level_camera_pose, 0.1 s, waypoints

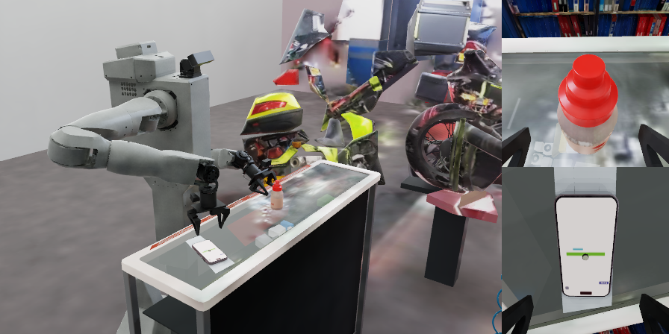R -146 731 1379, -1 100 -1, 84 1 53, 89. L 93 760 1787, 68 49 -54, -63 0 -78, 89. Camera 837, 0 34 94, 100 0 0
R464683595499600499584501553089 L523690697568549446437500422089

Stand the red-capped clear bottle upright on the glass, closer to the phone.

R464683595500600499584500554090 L518688701567551446437500422090
